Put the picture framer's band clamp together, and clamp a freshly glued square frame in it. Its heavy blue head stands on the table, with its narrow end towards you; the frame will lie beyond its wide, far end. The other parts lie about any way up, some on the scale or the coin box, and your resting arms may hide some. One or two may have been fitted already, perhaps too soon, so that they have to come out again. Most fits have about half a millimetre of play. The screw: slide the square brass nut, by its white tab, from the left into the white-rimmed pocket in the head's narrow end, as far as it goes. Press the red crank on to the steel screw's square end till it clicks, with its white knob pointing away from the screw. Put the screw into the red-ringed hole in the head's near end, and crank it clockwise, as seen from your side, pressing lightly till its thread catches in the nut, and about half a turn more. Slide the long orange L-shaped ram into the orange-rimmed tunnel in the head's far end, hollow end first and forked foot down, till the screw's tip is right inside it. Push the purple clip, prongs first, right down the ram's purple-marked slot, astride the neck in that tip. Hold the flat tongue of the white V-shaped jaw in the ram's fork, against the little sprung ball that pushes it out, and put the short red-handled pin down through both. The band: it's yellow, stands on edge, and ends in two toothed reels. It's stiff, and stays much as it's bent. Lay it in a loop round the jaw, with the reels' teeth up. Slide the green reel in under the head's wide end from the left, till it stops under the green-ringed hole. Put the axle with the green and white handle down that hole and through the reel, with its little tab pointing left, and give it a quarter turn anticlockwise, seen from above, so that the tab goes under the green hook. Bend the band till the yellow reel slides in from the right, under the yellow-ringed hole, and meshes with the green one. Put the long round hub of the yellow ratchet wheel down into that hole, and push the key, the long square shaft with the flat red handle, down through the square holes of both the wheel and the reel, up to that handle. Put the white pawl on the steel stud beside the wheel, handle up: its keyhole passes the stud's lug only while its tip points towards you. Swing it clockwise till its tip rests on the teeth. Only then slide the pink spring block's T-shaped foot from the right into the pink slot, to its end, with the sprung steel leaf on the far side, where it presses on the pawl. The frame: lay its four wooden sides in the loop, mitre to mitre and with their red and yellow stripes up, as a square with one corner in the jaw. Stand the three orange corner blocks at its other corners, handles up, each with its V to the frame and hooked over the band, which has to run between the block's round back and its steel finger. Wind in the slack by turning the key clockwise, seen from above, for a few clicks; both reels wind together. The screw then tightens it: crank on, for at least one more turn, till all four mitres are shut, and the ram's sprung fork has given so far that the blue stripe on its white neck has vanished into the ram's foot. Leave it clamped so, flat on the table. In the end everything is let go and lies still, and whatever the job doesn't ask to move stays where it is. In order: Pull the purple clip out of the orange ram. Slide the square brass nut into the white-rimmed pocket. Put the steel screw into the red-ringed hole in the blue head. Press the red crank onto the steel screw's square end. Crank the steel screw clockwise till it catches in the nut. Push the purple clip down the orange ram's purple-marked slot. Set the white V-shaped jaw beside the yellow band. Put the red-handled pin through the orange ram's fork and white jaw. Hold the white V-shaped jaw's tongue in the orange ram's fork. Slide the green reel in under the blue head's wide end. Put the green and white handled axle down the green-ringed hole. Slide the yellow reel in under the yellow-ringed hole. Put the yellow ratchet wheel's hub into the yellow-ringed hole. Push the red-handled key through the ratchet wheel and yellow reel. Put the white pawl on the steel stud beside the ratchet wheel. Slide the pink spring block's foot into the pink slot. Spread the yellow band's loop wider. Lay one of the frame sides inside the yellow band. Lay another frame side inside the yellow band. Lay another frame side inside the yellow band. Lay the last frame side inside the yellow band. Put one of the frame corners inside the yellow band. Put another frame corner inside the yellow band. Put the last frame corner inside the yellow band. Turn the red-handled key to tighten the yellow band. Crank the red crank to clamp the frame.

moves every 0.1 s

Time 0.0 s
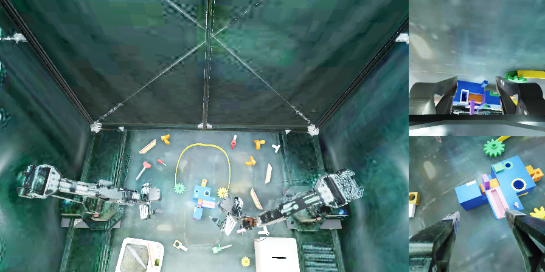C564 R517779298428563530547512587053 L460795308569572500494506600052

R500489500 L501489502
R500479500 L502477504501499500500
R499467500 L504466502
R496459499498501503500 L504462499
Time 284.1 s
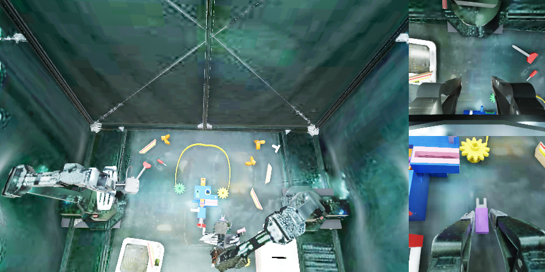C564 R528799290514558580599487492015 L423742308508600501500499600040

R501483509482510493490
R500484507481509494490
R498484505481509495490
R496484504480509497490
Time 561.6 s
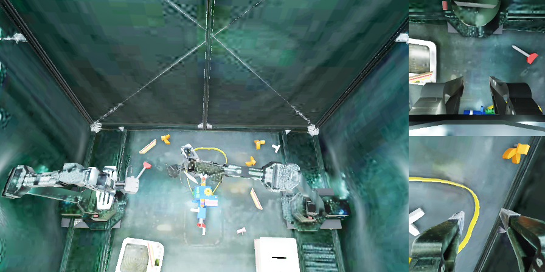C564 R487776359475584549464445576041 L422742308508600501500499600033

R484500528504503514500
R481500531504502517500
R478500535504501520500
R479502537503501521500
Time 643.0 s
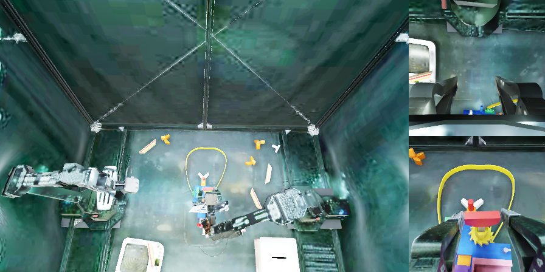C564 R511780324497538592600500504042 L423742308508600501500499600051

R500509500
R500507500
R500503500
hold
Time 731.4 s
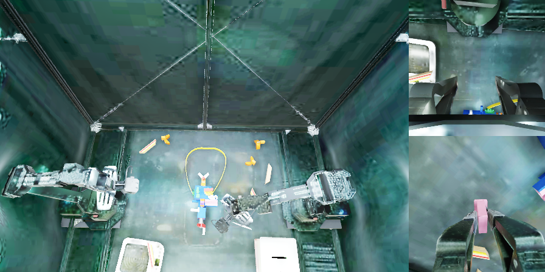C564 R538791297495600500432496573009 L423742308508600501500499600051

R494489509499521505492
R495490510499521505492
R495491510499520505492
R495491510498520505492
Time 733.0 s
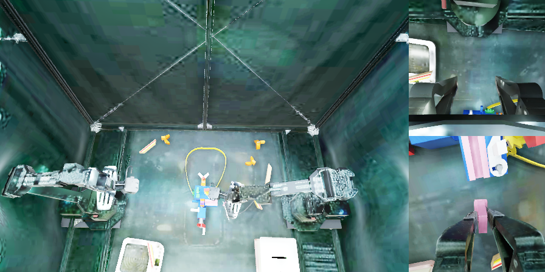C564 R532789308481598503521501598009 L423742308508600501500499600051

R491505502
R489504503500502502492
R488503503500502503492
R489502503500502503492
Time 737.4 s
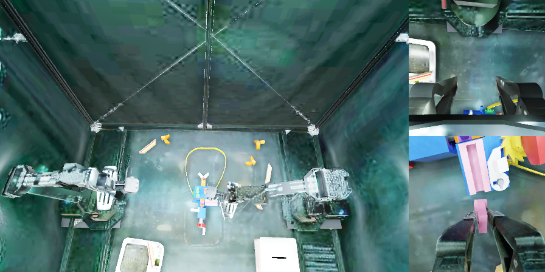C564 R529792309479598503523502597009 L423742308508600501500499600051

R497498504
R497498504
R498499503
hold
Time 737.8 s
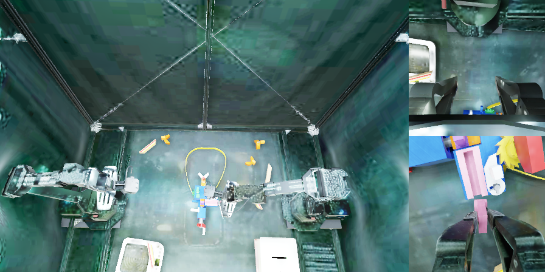C564 R527791310480598504524501597009 L423742308508600501500499600051

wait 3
R499500499
R496500498
R497500498
R498500499
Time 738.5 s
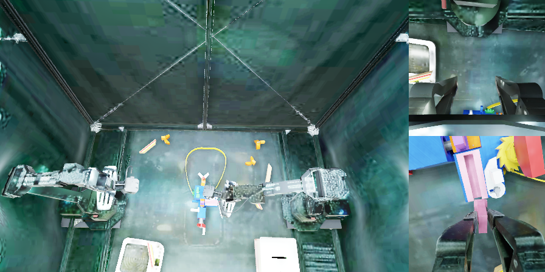C564 R527791310480598504524501597009 L423742308508600501500499600051

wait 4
R500501499
R499500498
R498500498
R497500498
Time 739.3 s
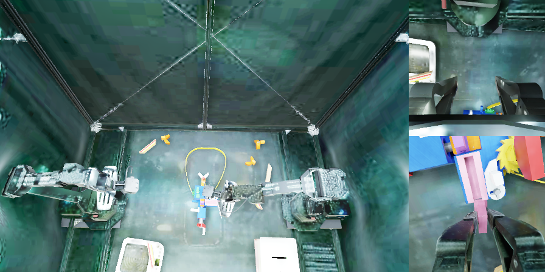C564 R526791310480598504524500597009 L423742308508600501500499600051

R498500497
R498500496
R498500495
R498500494
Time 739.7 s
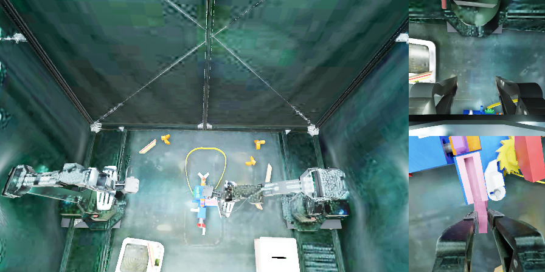C564 R526792310481598505524500597009 L423742308508600501500499600051

R498501493
R498500493
R498501493
R498501495
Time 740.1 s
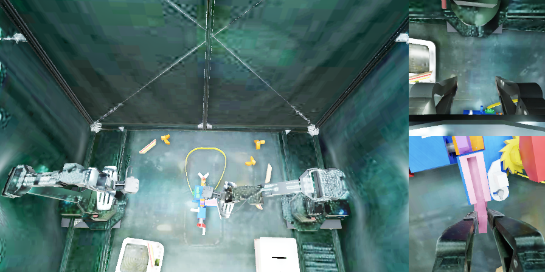C564 R526792309481598504524500597009 L423742308508600501500499600051

R499501496
R499501496
R499501496500499500491
R498501497500498500491
R498501497501495499491
R499501498501492498492
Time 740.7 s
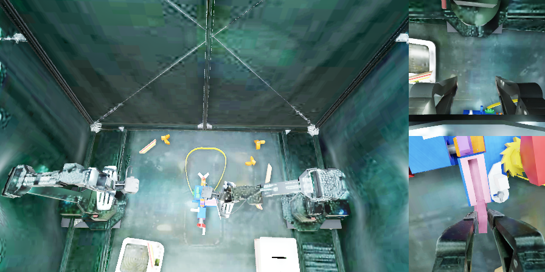C564 R525792309481598505522500597009 L423742308508600501500499600051

R499500498500491497491
R499500499500491495491
R498499499499492493491
R498499500499492492491
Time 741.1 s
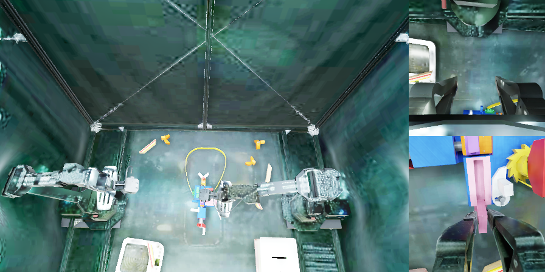C564 R524792310487599504509498600009 L423742308508600501500499600051

R498499500499495492491
R498499499499498492491
R497499499499500492491
R497498499499500492491
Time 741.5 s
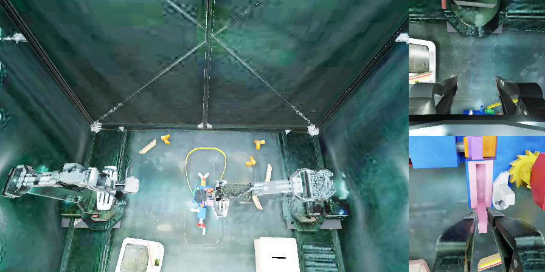C564 R523791310497600503506497600009 L423742308508600501500499600051

R498499499499500494491
hold
hold
hold
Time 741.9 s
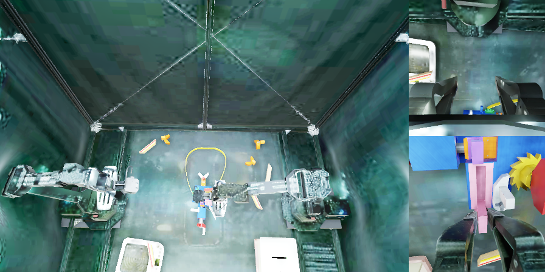C564 R523791310501600503506497600009 L423742308508600501500499600051

hold
hold
R499499499499500502491
R497498499499500503491
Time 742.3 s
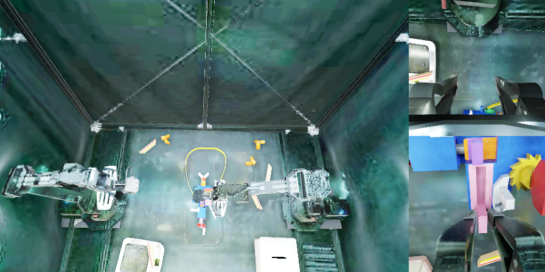C564 R523791310500600502506498600009 L423742308508600501500499600051

R496499500
R495499499500500500491
R496499499
R498498499
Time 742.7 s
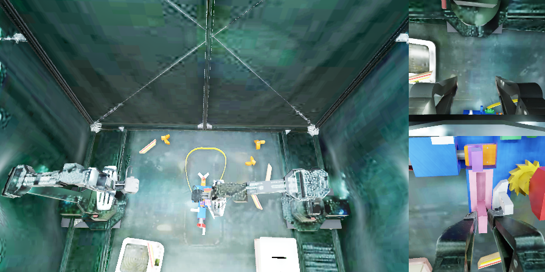C564 R521791310500600502506498600009 L423742308508600501500499600051

hold
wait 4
R496499499
R493499500500499501491
R493498500
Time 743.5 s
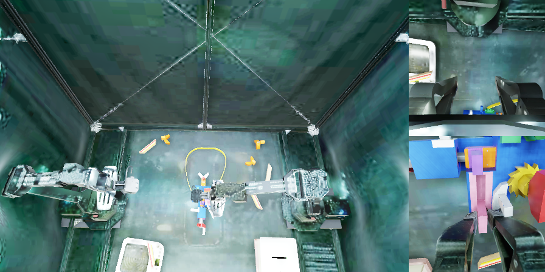C564 R521791310500600502506498600009 L423742308508600501500499600051

R495498499
R497499499
R497499499
R498499499
R497498499
R497498499
R498499499
hold
R498499499
R498499499
R498499499
R498499499
R498499499
R499499499
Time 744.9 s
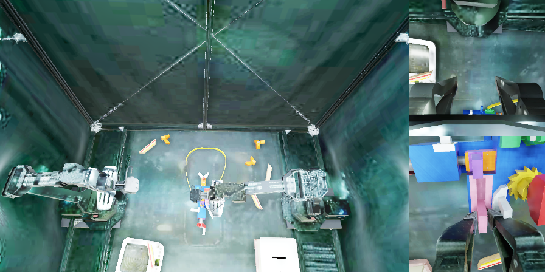C564 R520791310500600502506498600009 L423742308508600501500499600051

R500500500
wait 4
R501500500500500501514
R501500500500500501508
R502500500500500500505
R503499500
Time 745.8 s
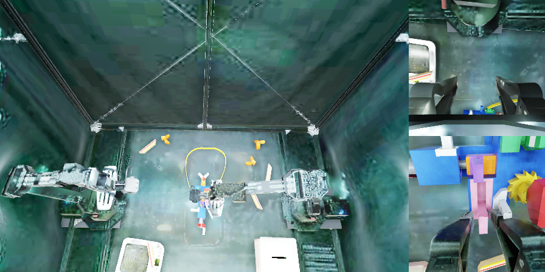C564 R519791310498600502506499600017 L423742308508600501500499600051

R504500499
R504500499
R504500500
R504500500
R504500500
R504500500
R504500500
R504500500
R503499500
R502499500
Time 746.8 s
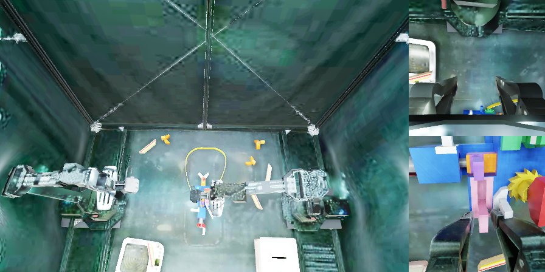C564 R519791310498600502506499600017 L423742308508600501500499600051

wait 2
R507499500
R511498500
R512498499
R508499500
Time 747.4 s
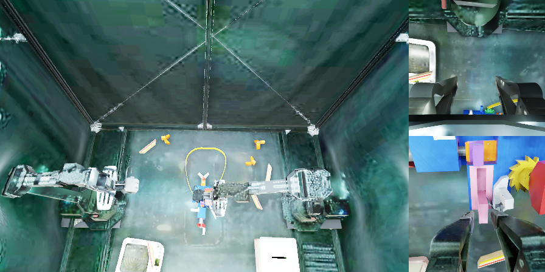C564 R522790310498600502506499600017 L423742308508600501500499600051

R506500500500500501500
R507500500500500502500
R508500500500500503500
R505500500501500508493
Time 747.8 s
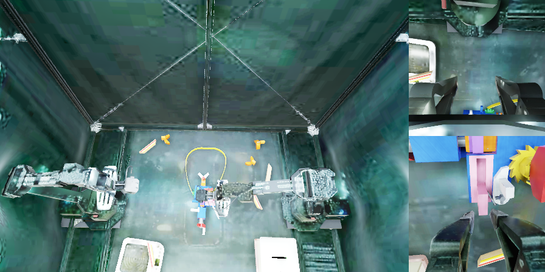C564 R525790310495600502506499600016 L423742308508600501500499600051

R503501500501500513493
R501501499501500517493
R501501500500501519500
R501502500500501520500
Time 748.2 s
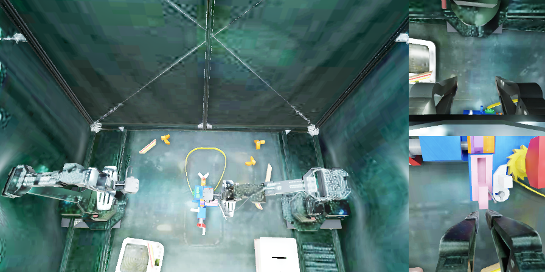C564 R526789309474597502505499600005 L423742308508600501500499600051

R501502501500501520500
R501503501500501517500
R501503501500501515500
R501504502500501509500
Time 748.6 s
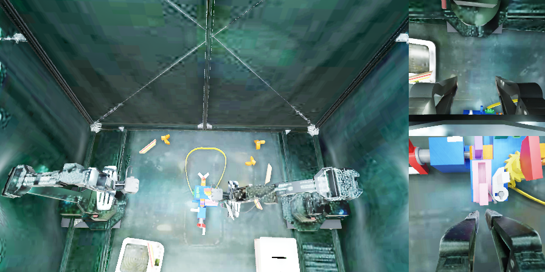C564 R526788309455589503505500600005 L423742308508600501500499600051

R500504502500501504500
R501504502
R501505502
R501504502
R501505502
R501505502
R501505502
R500504502
R500504502
R500504502
R500504502
R500504502
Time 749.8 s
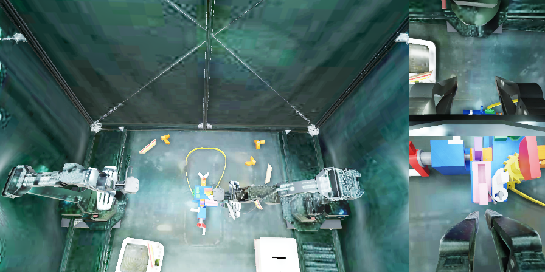C564 R526788309452588503506500600005 L423742308508600501500499600051

R500504502
R501504502
R500502501
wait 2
R497501501
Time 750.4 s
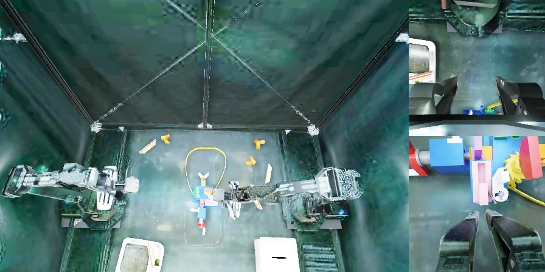C564 R526789309453588503506500600005 L423742308508600501500499600051

R493501501
R489500501
R486498501
R486498501
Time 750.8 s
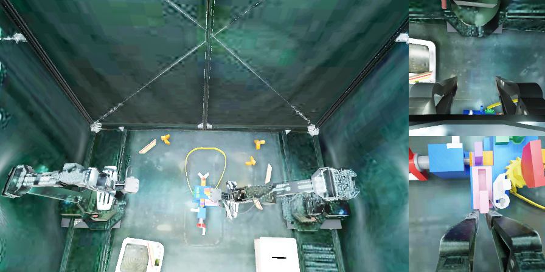C564 R523790309453588503506500600005 L423742308508600501500499600051

R486498501
R487498502
R486497502
R485495502
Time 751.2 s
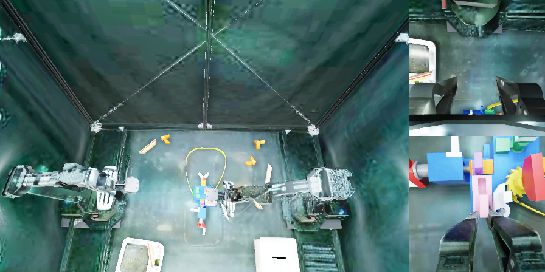C564 R520791310454589503506500600005 L423742308508600501500499600051

R485495501
R487495501
R488495501
R488496501
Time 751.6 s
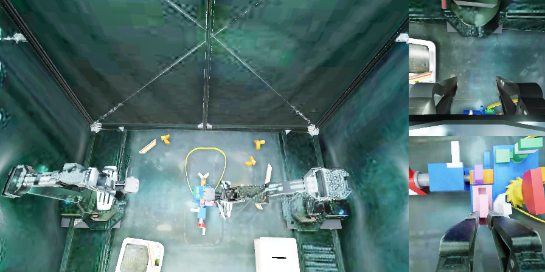C564 R517791310454589503506500600005 L423742308508600501500499600051

R489496501
R492495501
R494495501
R495495501
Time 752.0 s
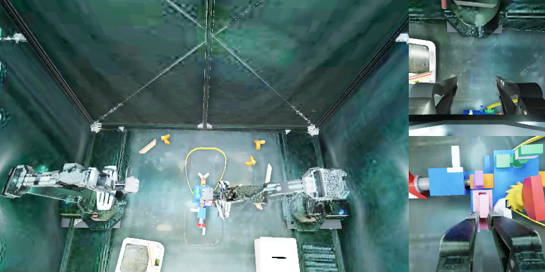C564 R516791310454589503506500600005 L423742308508600501500499600051

R495496501
R495495501
R497496501
R497496501
R497496500
R497496500
R497496501
R497496501
R497496501
R497496500
R497496501
R497497500
R496497500
R495497500
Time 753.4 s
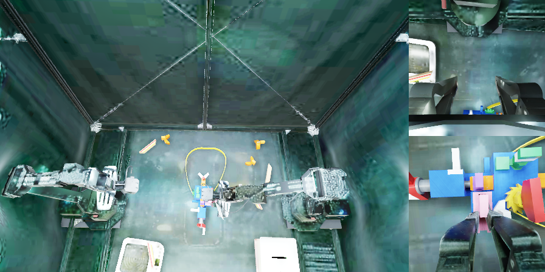C564 R515790310454589503506500600005 L423742308508600501500499600051

R495497500
R496498500
R497498500
R497498500
R497498500
R497498500
R497498500
R497498500
R497498500
R497498500
R497498500
R497498500
R498498500
R498498500
R498498500
R498498500
R498498500
R498498500
R498498500
R505489500
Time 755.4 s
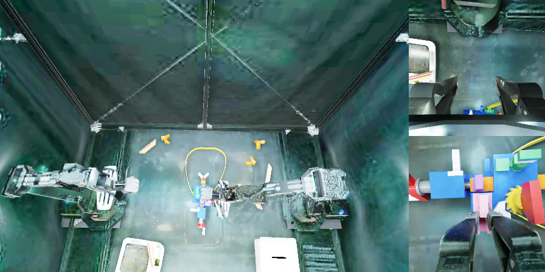C564 R514790310454589503506500600005 L423742308508600501500499600051

R512479500
R509467508500503500500
R505463516500507499500
R497468527500510498500
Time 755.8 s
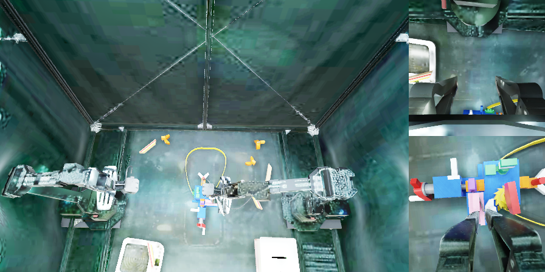C564 R515779313453588505511500599005 L423742308508600501500499600051

R492473532500512498500
R491478535500513498500
R495488523500509498500
R496497525499509497500
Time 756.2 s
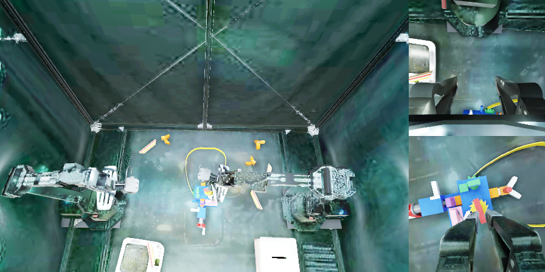C564 R511771324454588511523500597005 L423742308508600501500499600051

R494500531499511497500
R492499539499514497500
R496501529499511497500
R497506528500510497500
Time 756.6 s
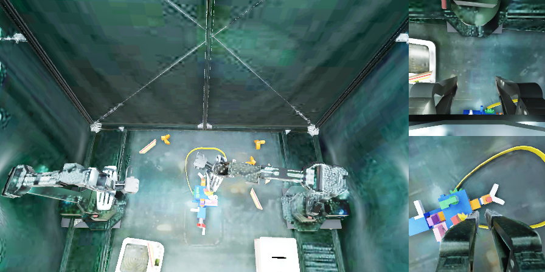C564 R507770335457589516536501593005 L423742308508600501500499600051

R496509531500511497500
R496511538500513497500
R499509530499510498500
R501512529499509498500
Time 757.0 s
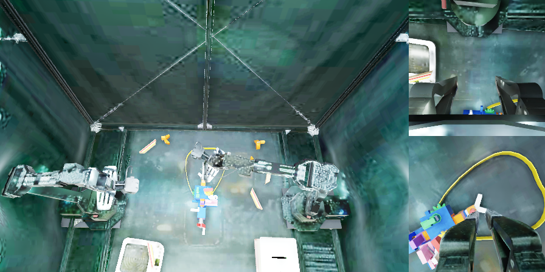C564 R505773346460589521547500588005 L423742308508600501500499600051

R500515530499510498500
R499519535500512498500
R501514527500509498500
R502516526500508499500
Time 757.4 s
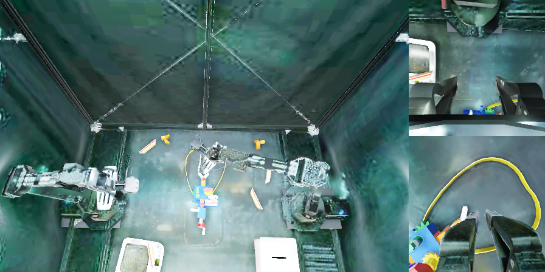C564 R504778356464590525557500582005 L423742308508600501500499600051

R502519527500509499500
R503524532500511498500
R504517525500508498500
R506520524500507499500
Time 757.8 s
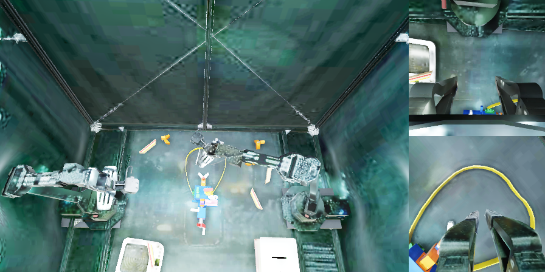C564 R504785366467590528565500576005 L423742308508600501500499600051

R506522522500507499500
R506524522499507499500
R507520520500507499500
R506512513500505499500
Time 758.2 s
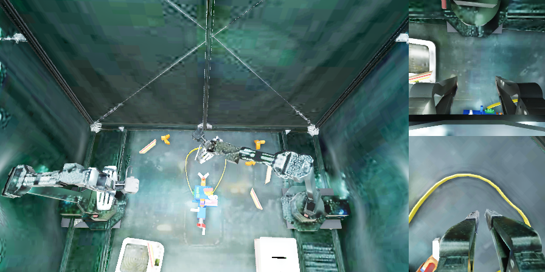C564 R505792373470590530571500571005 L423742308508600501500499600051

R505510509500504499500
R505510508
R506511508500503499500
R506509507500503499500
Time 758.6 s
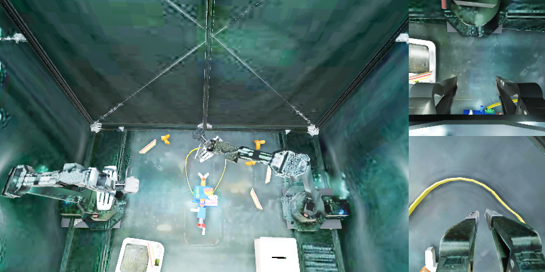C564 R505796376471590531572500569005 L423742308508600501500499600051

R506508506499503499500
R505506505
R505506505500503500500
R506507506
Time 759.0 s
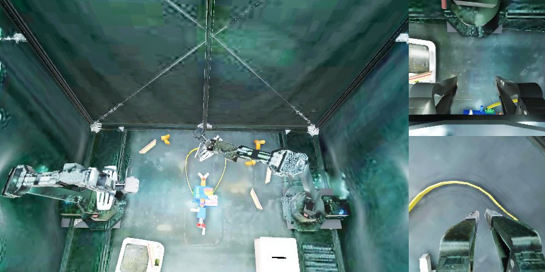C564 R506798377471590532574500568005 L423742308508600501500499600051

R506505504
R506504502
R506502500
R506502499
R505501499
R505501499
R505501499
R505501499
R505501499
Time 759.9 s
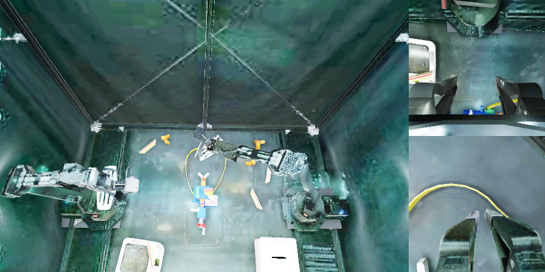C564 R506799378471590532574500567005 L423742308508600501500499600051

R505501499
R505501499
R504500499
R503499499
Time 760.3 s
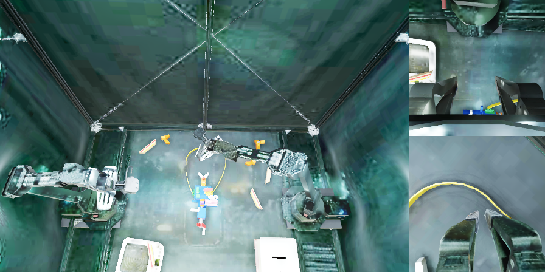C564 R507799378472590532575500567005 L423742308508600501500499600051

R503499500
R502498500
R502498500
R502498500
R502498500
R502498500
R502499500
R501498500
R500498500
R500497500
R500497500
R500505500
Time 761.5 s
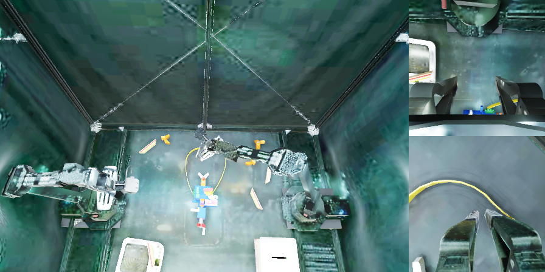C564 R507800378472591532575500566005 L423742308508600501500499600051

R499513500
R499517503
R501522505
R502519510
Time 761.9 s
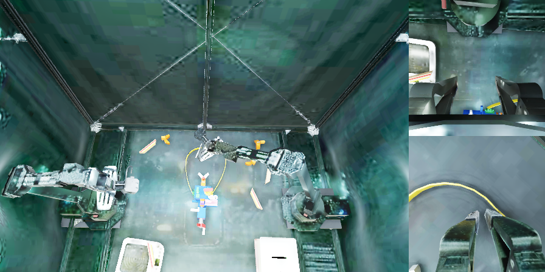C564 R507804379471590532575500566005 L423742308508600501500499600051

R502514513
R501508514
R499504510
R498503508
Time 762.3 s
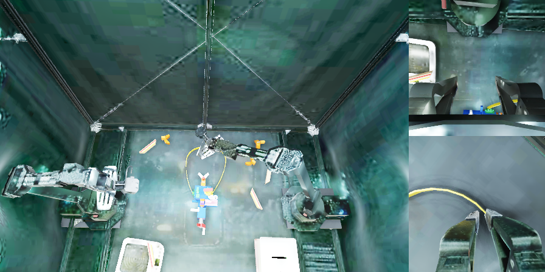C564 R508806383472590532575500566005 L423742308508600501500499600051

R498503509
R499503511
R500504512
R500503513
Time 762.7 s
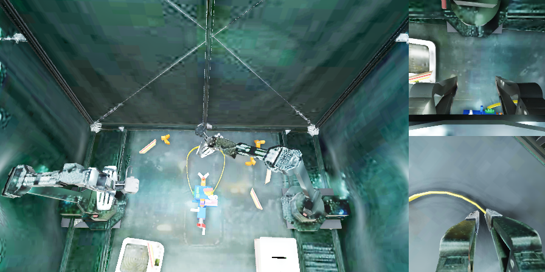C564 R508806385472590532575500566005 L423742308508600501500499600051

R499503511
R499503507
R499504505
R499503504
